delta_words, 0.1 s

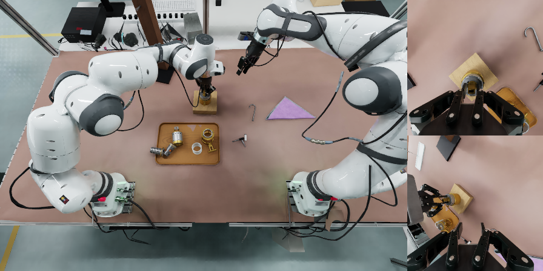R 204 713 640, -32 91 -25, 73 41 55, 50. L -2 799 571, 0 100 0, 73 0 -68, 28. Camera 935, -1 94 35, 100 1 0

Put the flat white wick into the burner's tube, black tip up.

R right 0 close 1 L right 1 up 5 ccw 1 open 1
